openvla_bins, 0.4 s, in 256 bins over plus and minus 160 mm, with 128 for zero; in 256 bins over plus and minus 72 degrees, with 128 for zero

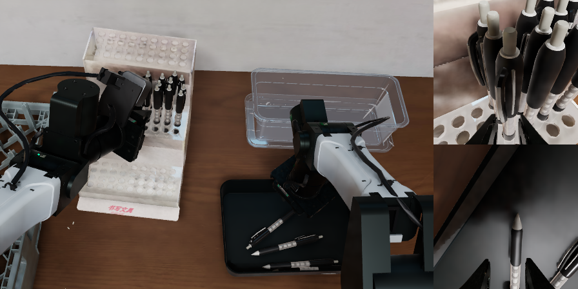R 141 109 932, -9 47 88, 64 71 -31, 24. L -125 -52 832, 45 -37 81, 84 49 -24, 15. Camera 879, 9 -54 -84

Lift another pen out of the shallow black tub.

126 146 144 121 128 127 65 120 137 116 128 128 128 38
